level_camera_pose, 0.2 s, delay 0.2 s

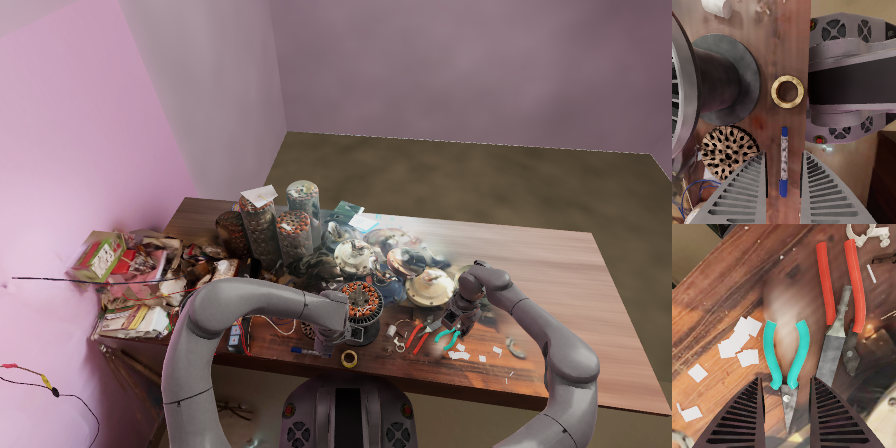R 392 1177 592, 6 100 6, -66 0 75, 55. L -56 1111 498, -9 98 18, -14 17 -98, 40. Camera 1221, -2 73 68, 100 2 0
R598794398506600506434500575055 L486778374491598518486517402040

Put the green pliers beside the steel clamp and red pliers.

R599798398507600506434500575055
